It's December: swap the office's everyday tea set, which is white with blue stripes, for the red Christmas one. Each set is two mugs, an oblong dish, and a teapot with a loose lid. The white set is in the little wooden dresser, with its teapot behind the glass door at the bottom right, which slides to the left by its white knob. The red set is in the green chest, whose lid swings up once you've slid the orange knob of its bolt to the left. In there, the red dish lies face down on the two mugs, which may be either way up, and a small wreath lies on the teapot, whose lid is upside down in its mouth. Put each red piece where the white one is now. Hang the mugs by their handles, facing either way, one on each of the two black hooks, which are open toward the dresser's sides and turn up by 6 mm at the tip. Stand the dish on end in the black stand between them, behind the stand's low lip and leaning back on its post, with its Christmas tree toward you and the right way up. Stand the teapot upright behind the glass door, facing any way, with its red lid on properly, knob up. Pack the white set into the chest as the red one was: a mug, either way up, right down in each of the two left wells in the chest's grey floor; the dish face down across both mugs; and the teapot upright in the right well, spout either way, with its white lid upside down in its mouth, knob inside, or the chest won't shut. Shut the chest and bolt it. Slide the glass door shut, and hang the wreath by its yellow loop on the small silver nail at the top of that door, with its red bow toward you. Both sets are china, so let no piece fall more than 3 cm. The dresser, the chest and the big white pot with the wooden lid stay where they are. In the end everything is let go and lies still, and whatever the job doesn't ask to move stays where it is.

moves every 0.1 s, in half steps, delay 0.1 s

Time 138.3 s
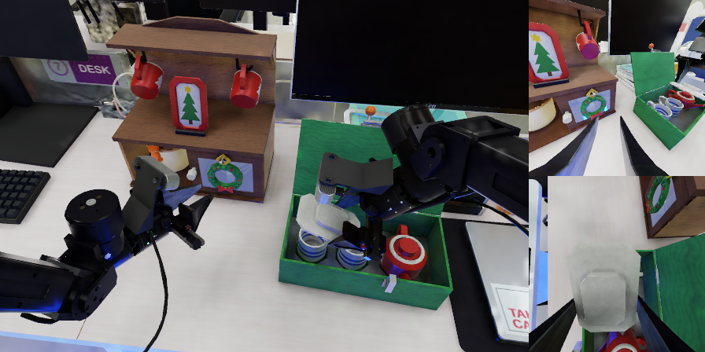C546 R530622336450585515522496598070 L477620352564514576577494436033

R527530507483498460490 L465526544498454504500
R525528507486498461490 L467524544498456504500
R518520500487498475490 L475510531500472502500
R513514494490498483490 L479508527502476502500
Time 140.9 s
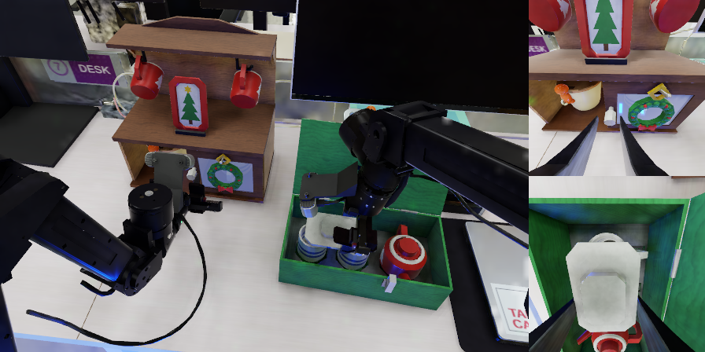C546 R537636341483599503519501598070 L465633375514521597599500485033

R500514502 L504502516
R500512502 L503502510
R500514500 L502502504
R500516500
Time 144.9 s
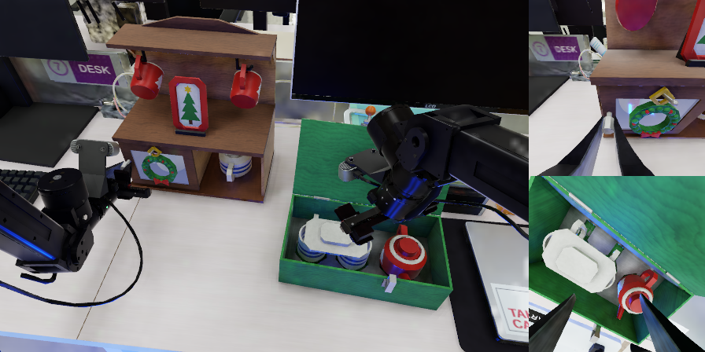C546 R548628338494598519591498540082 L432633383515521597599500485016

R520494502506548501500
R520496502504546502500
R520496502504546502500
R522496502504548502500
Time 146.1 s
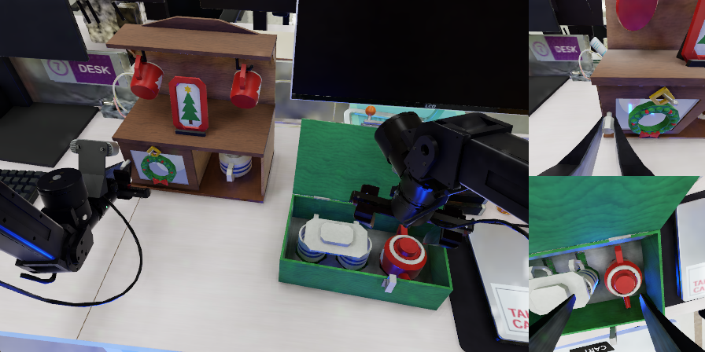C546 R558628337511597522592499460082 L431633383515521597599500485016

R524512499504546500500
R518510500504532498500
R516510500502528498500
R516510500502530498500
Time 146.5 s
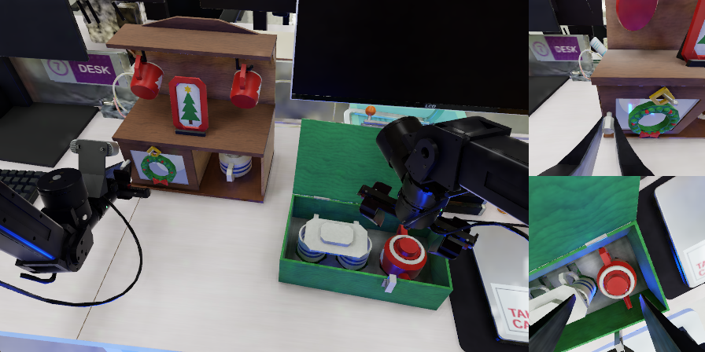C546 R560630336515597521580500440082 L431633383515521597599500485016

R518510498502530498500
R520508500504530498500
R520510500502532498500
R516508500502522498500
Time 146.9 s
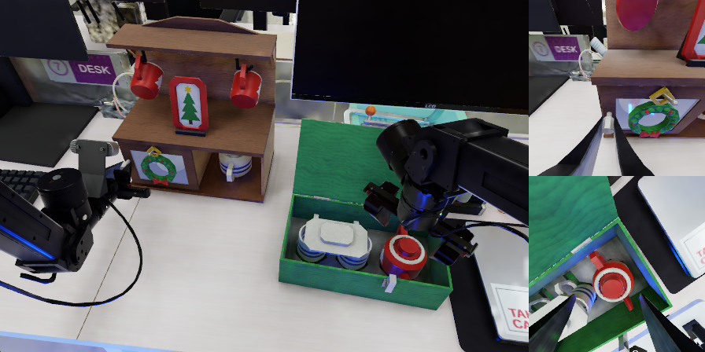C546 R562631335518597519569501427082 L431633383515521597599500485016

R510504501502512498500
R508500503
R508500503
R506500503
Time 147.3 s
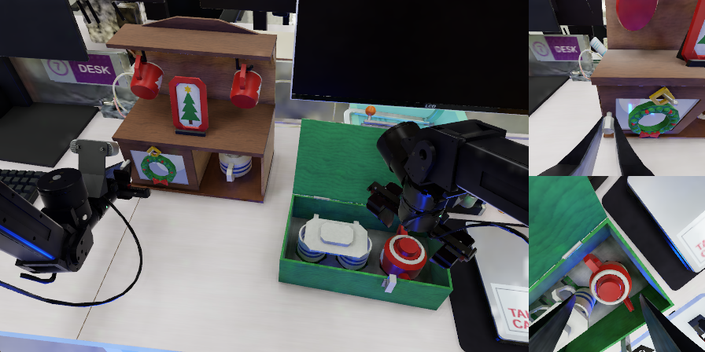C546 R563632335519597517564501423082 L431633383515521597599500485016

R506500503
R504500502
hold
hold
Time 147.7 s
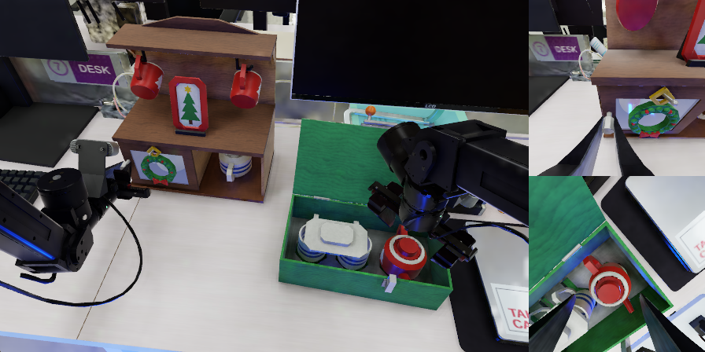C546 R564632335521596518563501422082 L431633383515521597599500485016

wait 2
R502518500
R502532502
R500534502
R498522504
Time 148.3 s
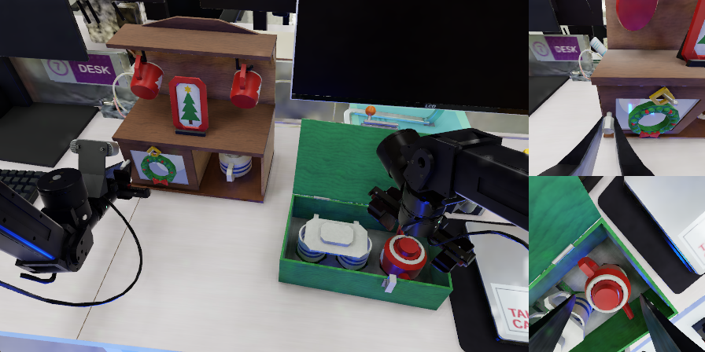C546 R564635335521596518563501422082 L431633383515521597599500485016

R498518502
R498518502
R500520502
R498518502
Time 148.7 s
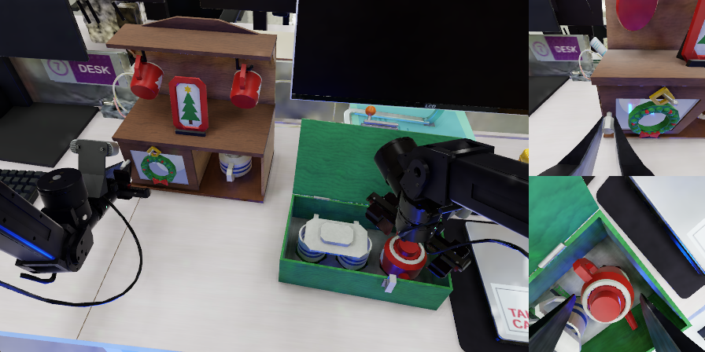C546 R564639336521596518563501422082 L431633383515521597599500485016

R498518502
R498518500
R500516500
R500510500
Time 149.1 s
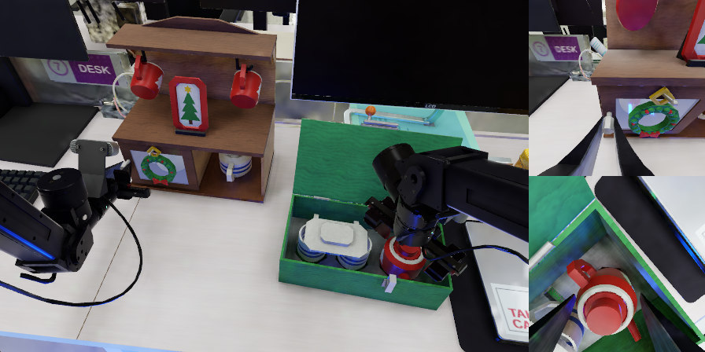C546 R564642336521596518563501422082 L431633383515521597599500485016

R498504500
hold
hold
R498502500498498498479 L500500500500500500517
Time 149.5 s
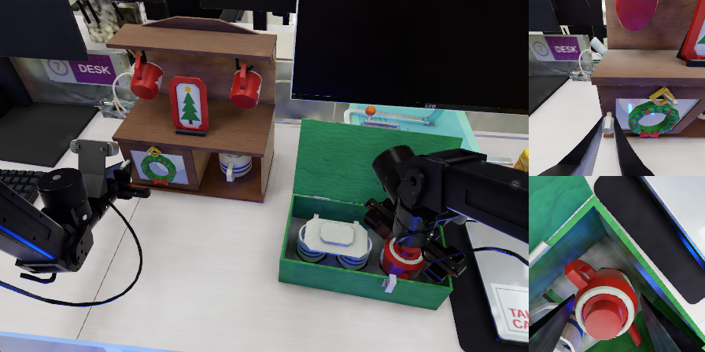C546 R564643336521596518563501422082 L431633383515521597599500485016

R498502500498498498479 L500500500500500500517
R498500500500498500489 L500500500500500500512
R500500500500500500491
R498500500500500500491
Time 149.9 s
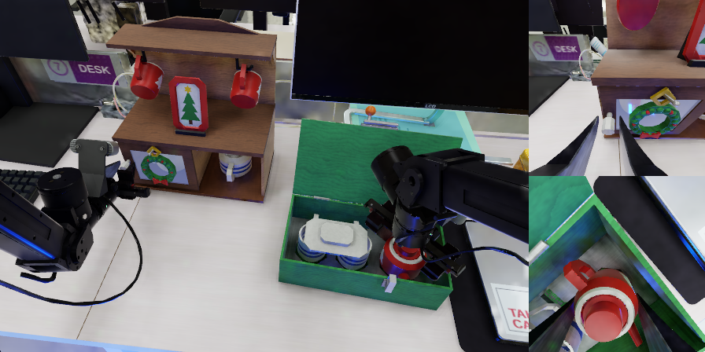C546 R564643336521596518563500422072 L431633383515521597599500485031

R500500500500500500491
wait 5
R500472500 L497494470
R500442498 L493488440
R500446500 L493484455
R500444498 L527488473
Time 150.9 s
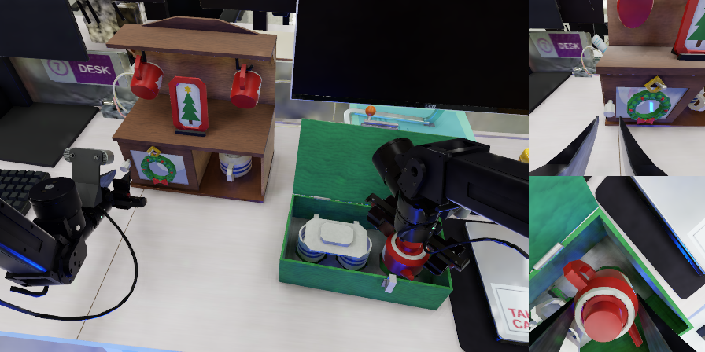C546 R564638336522596517563500422072 L430633377514522596599499485031

R500440498 L558496477
R500432498 L566496477500502500500
R502440496502494502490 L563496487
R503450490500490500490 L566500495
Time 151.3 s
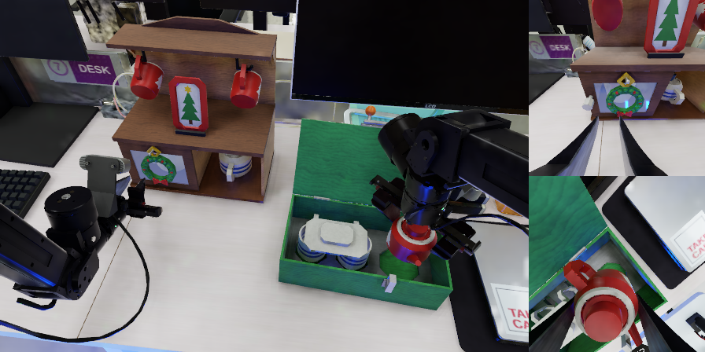C546 R564628336521596517563500422072 L440633372516522596599501483031

R503450490500488500490 L572506498498496498500
R503464494502492500490 L544504501
R503478490502484500490 L540506500
R504488485500476500490 L554508498
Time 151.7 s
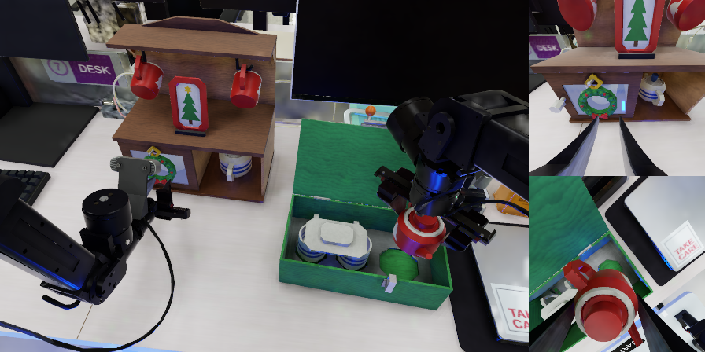C546 R564621334521596518568500427072 L452633371516522596599501484031

R504488483500472502490 L574510498498500498500
R503490492502480502490 L544506499
R503490492504480502490 L542508499
R503490490504476502490 L556508500
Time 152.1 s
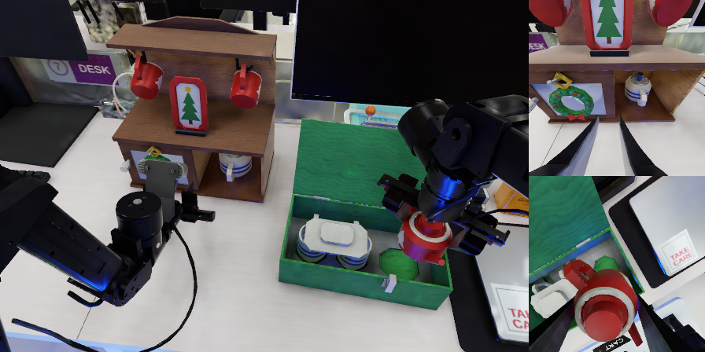C546 R565620331518596520577499437072 L463634371516522596599501483031

R502486486502470502490 L576512496496498498500
R501488494502480500490 L546508497
R501490490502474500490 L540508500
R504490481502466502490 L554510500
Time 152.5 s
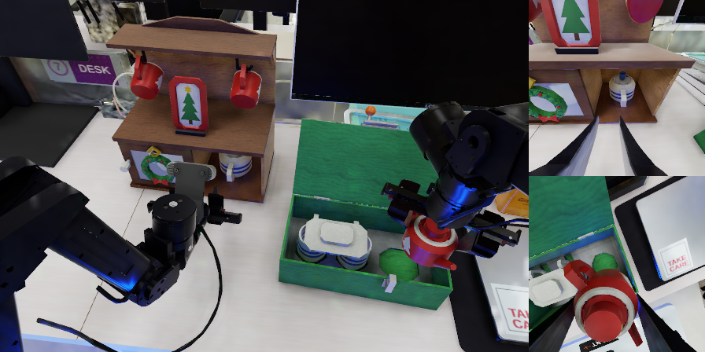C546 R566619328514596522586499449072 L475636370516523596599500483031

R502488486504472502490 L548508497
R503486488504468502490 L518506498
R502488482504462502490 L494502503
R503486475502456502490 L496502502
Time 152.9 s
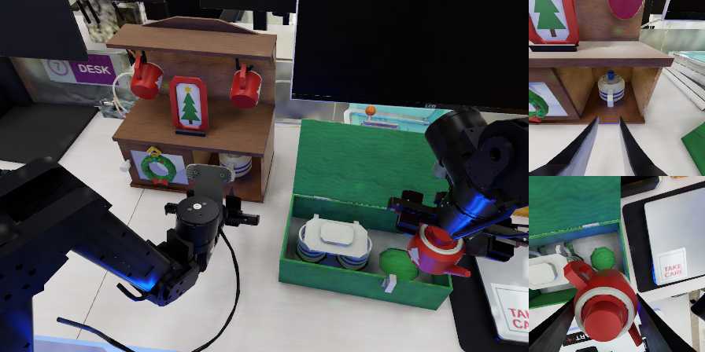C546 R566618324509596525594499466072 L482637370516524596599500483031

R504484477502454500490 L498502502
R503486475502452500490
R503486473502452502490
R501488474502452502490
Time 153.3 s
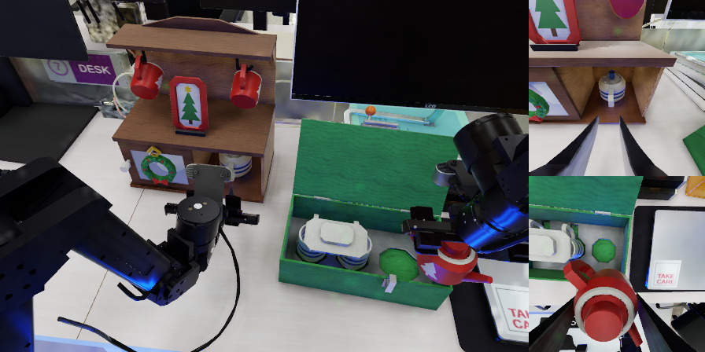C546 R568615319502596527600499493072 L482637370515524596599500484031

R501488474502452502490
R501488472500452502490
R499488472500452502490
R495494472502452502490
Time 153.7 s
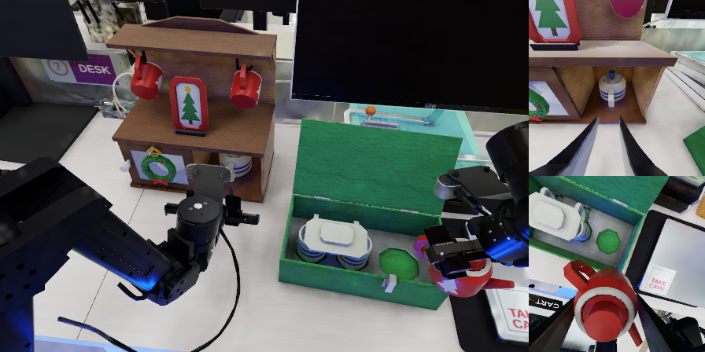C546 R569613314495596526598499521072 L482637370515524596599500484031

R493500473502452502490
R485512473502452504490
R479522476500452504490
R472536479502450504490
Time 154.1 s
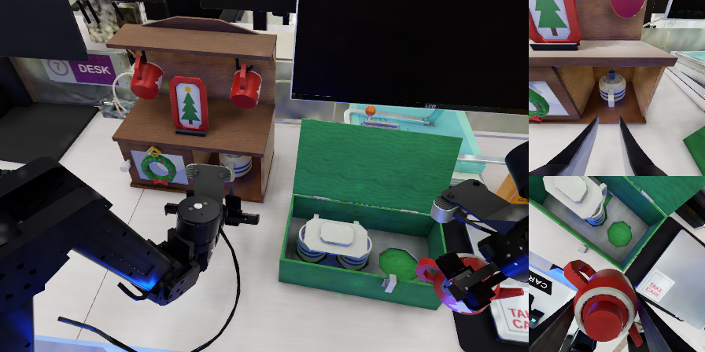C546 R569615308489597523588499548072 L482637370515524596599500484031

R466544482504452504490
R460550482505452506490
R458552487505454506490
R467534494505468506490
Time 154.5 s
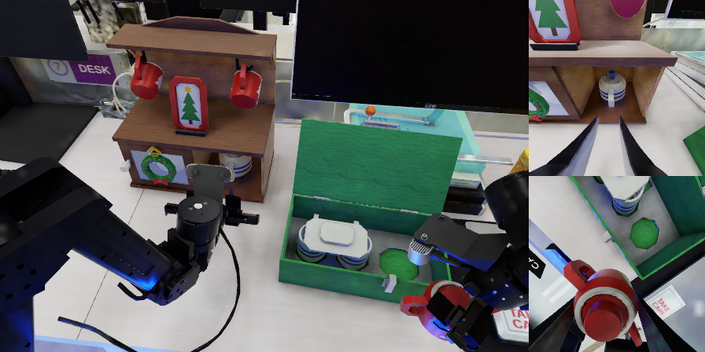C546 R564625303483597517570500571072 L482637370515524596599500484031

R470528497505474506490
R472530497505476506490
R471532493503476506490
R475524495503478508490
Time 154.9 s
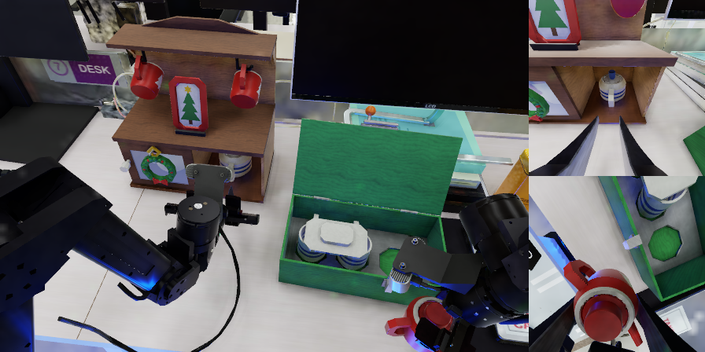C546 R560632301481597515558499582072 L482637370515524596599500484031

R477518496503482508490
R480514498503486506490
R480512498501488506490
R482510498501488506490
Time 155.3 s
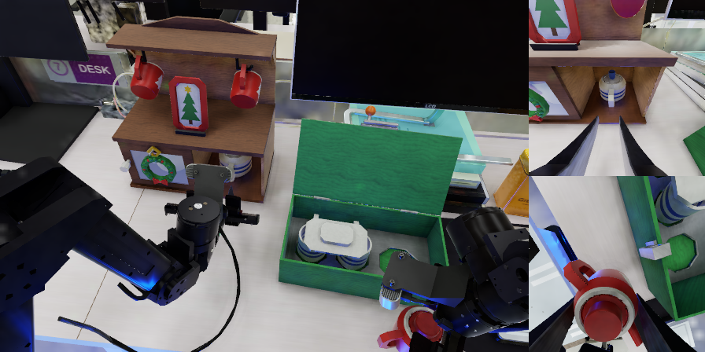C546 R557636299479597513549499587072 L482637370515524596599500484031

R482510498501488506490
R482510498501490506490
R484510498501490508490
R486504500501494508490
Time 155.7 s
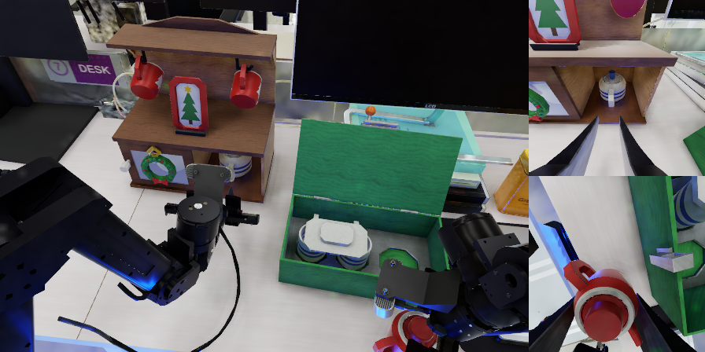C546 R556639299478597512544499590072 L482637370515524596599500484031

R488500501501496506490
R490498501501498506490
R490498501501498506490
R492496501501498506490
R492496501501498506490
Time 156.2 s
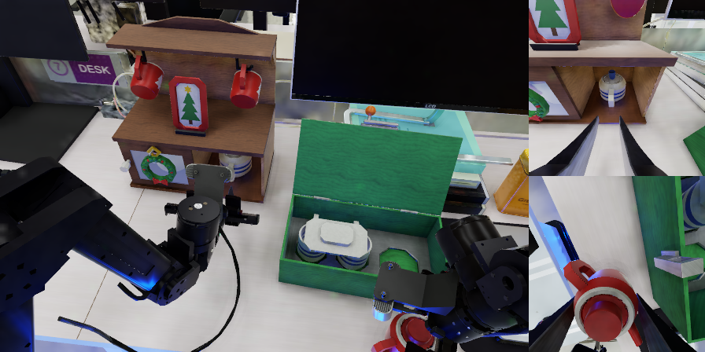C546 R555640298477597511543499591072 L482637370515524596599500484031

R492498501
R496498502
hold
hold
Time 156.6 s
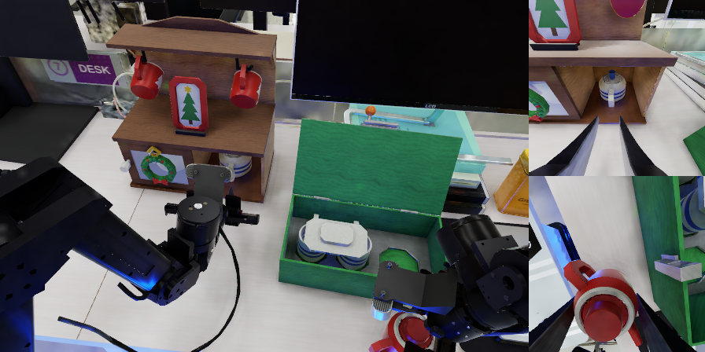C546 R554639299475596511542500591072 L482637370515524596599500484031

hold
hold
R500512500 L502504522
R500526500 L505508542
R500526498 L507512547
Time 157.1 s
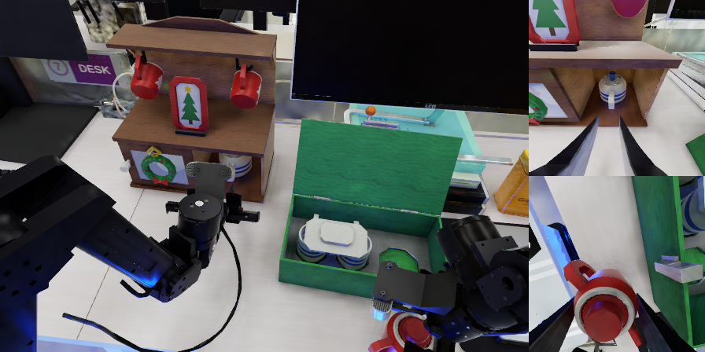C546 R554640299475596511542500591072 L482637373514524596599500485031

R500516500 L510512539
R500510502 L509510531
R500508500 L508506519
R500504498 L506504515
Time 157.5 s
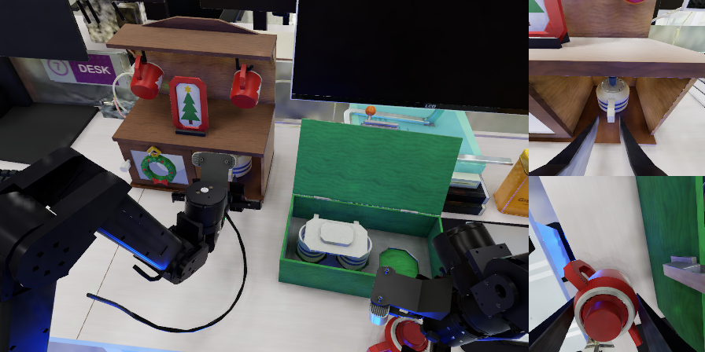C546 R554643299475596511542500591072 L483639380514524596599499486031

L508504515
L506504515
L506504513
L506504513
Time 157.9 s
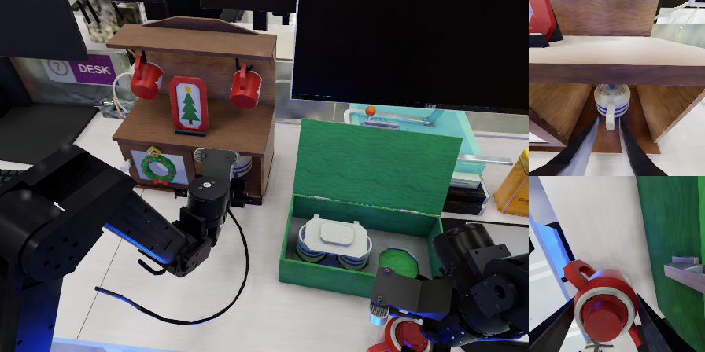C546 R554644299475596511542500591072 L484640383514524596599500485031

L506504513
L505504511
L505502506
L504500502
